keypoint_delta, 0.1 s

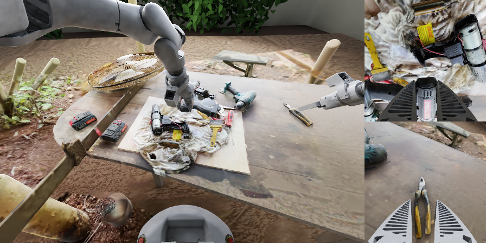R 646 486 586, -2 82 58, 97 -12 21, 58. L 13 457 547, 14 94 30, -93 3 36, 49. Base. Head 0 45. Camera 559, 0 71 70, 100 0 0

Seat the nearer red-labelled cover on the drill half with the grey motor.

R500500500496500499504499501 L480500473487502486480504509 B500500500 E500499
